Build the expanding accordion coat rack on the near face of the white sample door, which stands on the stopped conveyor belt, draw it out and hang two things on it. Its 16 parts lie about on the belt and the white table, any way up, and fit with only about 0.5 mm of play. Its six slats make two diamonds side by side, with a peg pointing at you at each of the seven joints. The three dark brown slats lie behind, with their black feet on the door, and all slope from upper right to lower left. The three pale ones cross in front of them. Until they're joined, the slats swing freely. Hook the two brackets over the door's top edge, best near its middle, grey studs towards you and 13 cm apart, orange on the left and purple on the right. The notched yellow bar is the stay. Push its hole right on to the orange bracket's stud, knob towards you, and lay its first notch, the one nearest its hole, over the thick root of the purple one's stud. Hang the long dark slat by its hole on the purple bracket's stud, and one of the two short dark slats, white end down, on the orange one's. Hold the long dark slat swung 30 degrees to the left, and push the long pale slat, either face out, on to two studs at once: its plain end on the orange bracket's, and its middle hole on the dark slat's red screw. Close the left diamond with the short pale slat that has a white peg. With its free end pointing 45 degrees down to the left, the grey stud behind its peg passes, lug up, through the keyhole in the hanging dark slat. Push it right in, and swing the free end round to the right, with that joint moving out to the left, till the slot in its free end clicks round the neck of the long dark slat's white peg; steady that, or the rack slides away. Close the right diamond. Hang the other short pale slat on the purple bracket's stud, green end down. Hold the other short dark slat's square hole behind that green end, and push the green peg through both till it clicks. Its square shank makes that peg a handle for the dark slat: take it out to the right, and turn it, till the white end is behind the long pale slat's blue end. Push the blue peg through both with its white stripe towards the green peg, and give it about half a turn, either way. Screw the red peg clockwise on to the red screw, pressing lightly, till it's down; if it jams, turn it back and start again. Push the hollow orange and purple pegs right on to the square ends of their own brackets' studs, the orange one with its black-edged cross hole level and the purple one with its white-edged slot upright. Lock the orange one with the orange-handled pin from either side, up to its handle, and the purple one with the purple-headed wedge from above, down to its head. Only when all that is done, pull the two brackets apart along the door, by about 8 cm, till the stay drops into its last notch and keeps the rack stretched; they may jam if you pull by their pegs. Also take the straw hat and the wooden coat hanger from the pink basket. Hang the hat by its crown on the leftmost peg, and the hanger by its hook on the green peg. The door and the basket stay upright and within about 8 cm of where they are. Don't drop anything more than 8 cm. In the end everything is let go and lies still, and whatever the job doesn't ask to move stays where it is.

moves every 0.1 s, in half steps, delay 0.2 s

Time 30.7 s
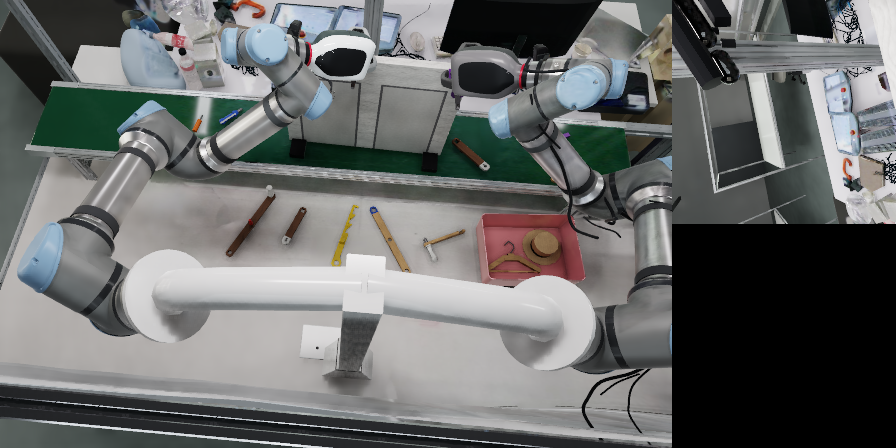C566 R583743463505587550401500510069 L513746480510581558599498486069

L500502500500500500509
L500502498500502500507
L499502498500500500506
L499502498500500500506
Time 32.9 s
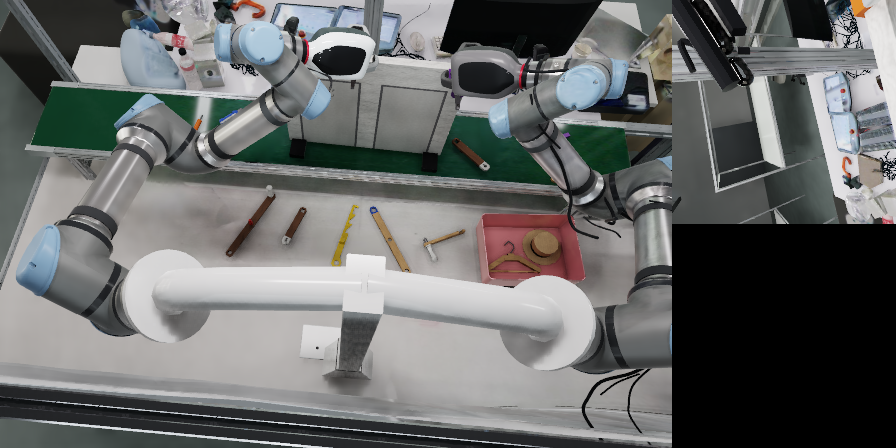C566 R583743463505587550401500510069 L512737473510581557599499486089

L500494500
L498494500
L500494500
L500496500
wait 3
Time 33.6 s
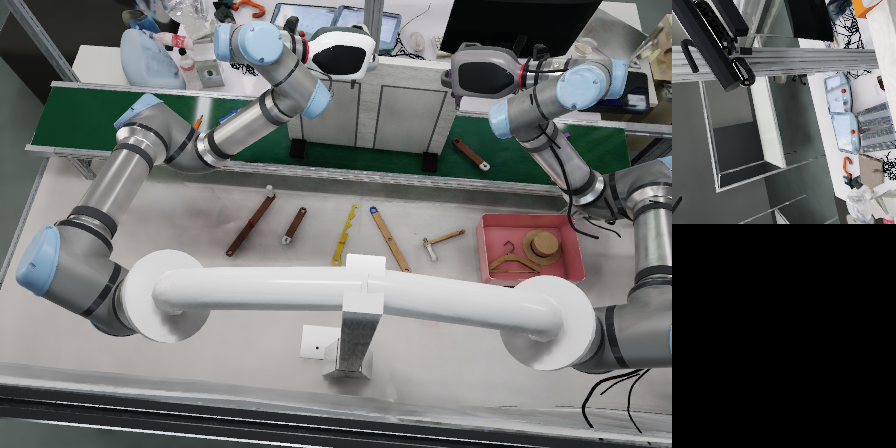C566 R583743463505587550401500510069 L512737473510581557599498485089

L514506483500500498500
L531512462501502496500
L564536427505508495500
L587554407510516494500
R476488498502500500490 L599576394514520493500
R449476498504502501490 L594588397516522493500
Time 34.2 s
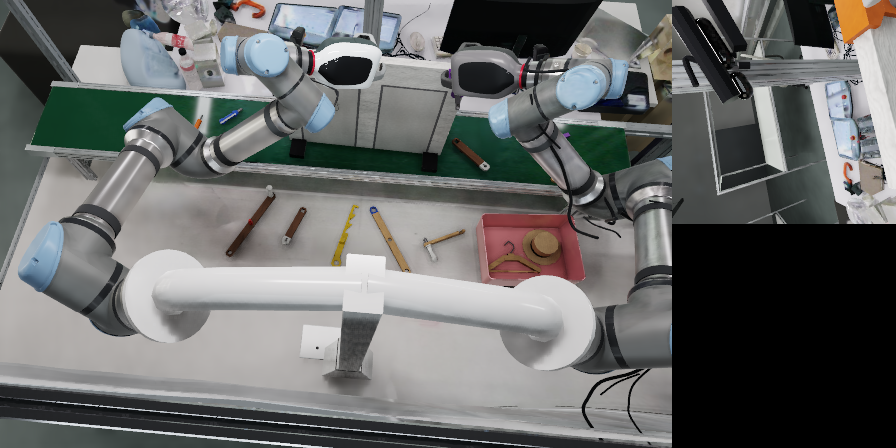C566 R583743463505587550401500510069 L522741463514579560598496481089

R398462507503504505490 L595596403516518493500
R364458518499504506490 L598598408516514493500
R347466540495500503490 L605594420516510493500
R353478558497498497490 L613590428518508494500
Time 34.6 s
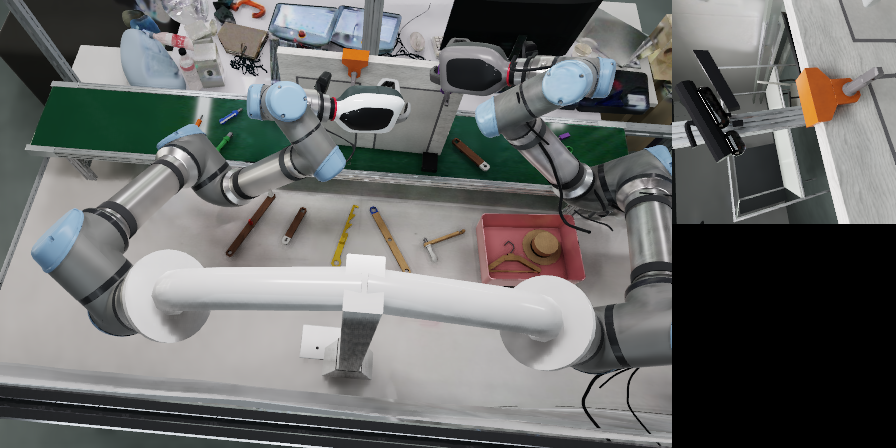C566 R568737464504586551401497512069 L539756446525572565595494470089

R394494557499496496490 L595570446514506495500
R430500545501496496490 L574554458509504498500
R474504523 L534528479
R488504509 L517516490
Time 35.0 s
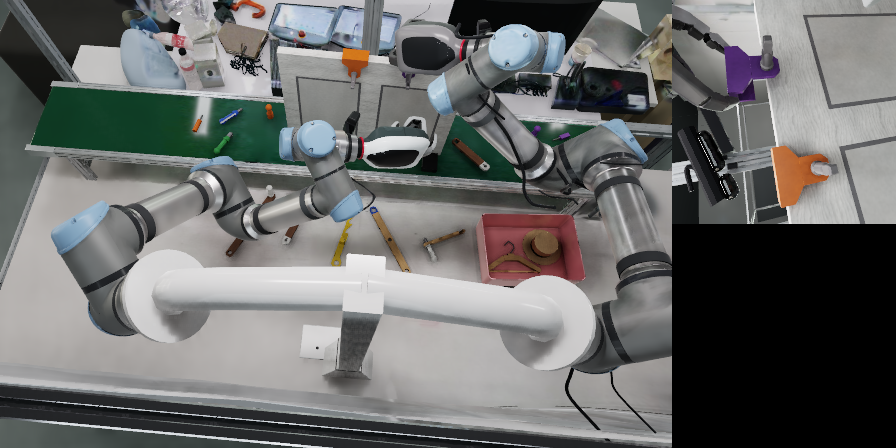C566 R548734473505587550401499511069 L556769435530565570594494465089

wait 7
R500502502
R501506504
R502512509
R505518514502502500490
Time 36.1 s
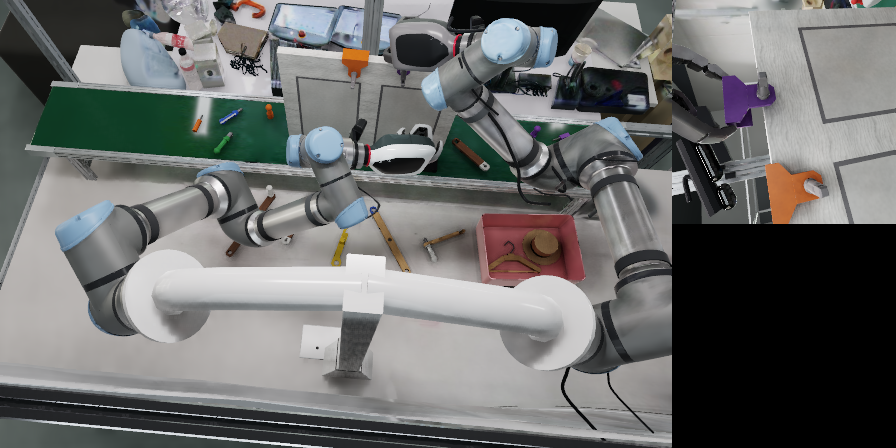C566 R546735475505587550401500510069 L558771434530565570593495465089

R504520511
R503520507
R501522502
R500524500
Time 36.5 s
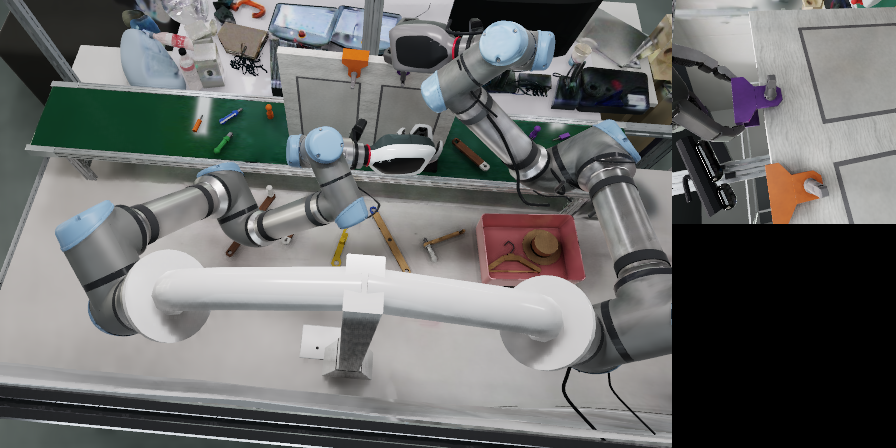C566 R547738476505586551401499511069 L558771434530565570593495465089

R500526500
R500526500
R500524498
R500522498
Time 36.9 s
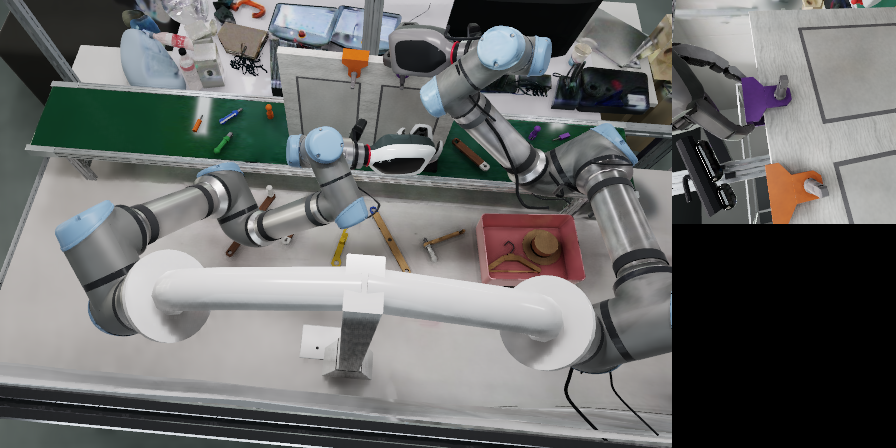C566 R547742477505586551401499511069 L558771434530565570593495465089

R500510498
R500506498
hold
hold
